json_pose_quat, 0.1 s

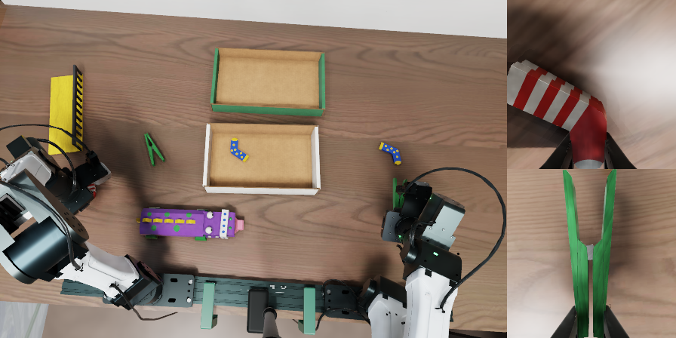R 198 -305 83, 52 -8 -85, -8 -100 5, 15. L 199 449 13, -1 0 -100, -65 -76 0, 18. Camera 10 23 925, 31 1 -95, 6 -100 1
{"right": {"position": [0.198, -0.305, 0.083], "rotation": [0.034, 0.961, -0.034, 0.273], "gripper": 0.015}, "left": {"position": [0.199, 0.449, 0.013], "rotation": [0.001, -0.937, 0.349, 0.003], "gripper": 0.018}}

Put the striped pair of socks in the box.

{"right": {"position": [0.203, -0.290, 0.082], "rotation": [0.069, 0.947, 0.031, 0.314], "gripper": 0.000}, "left": {"position": [0.196, 0.446, 0.011], "rotation": [-0.006, -0.937, 0.349, 0.005], "gripper": 0.000}}
